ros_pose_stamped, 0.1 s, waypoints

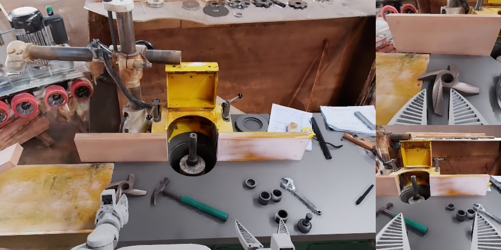R 341 -256 222, 93 1 -36, 0 -100 -1, 119. L 554 204 63, 84 6 -55, 7 -100 0, 38. Camera -116 -17 1030, 74 -4 -67, -5 -100 1
right_pose: {position: {x: 0.3412, y: -0.2560, z: 0.2217}, orientation: {x: -0.825, y: 0.003, z: -0.565, w: 0.006}}
right_gripper: {position: 0.1193}
left_pose: {position: {x: 0.5543, y: 0.2035, z: 0.0630}, orientation: {x: -0.879, y: -0.033, z: -0.476, w: 0.017}}
left_gripper: {position: 0.0378}

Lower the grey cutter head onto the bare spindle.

right_gripper: {position: 0.1192}
left_pose: {position: {x: 0.5707, y: 0.2072, z: 0.0390}, orientation: {x: -0.879, y: -0.032, z: -0.476, w: 0.019}}
left_gripper: {position: 0.0392}
